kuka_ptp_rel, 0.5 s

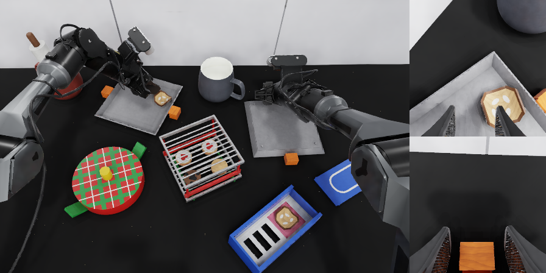R joints 9 128 -86 -38 8 42, 571 -217 20, 74 5 -67, 7 -100 0, 44. L joints -13 141 -131 -28 60 56, 560 100 51, 32 -50 -81, -85 -53 0, 33. Camera 16 -37 628, 56 0 -83, 1 -100 0

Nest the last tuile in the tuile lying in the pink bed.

R: GRIP(45.1)
L: PTP_REL {A1 -1.65, A2 -4.51, A3 8.95, A4 1.68, A5 -6.79, A6 -5.21}
L: GRIP(49.3)
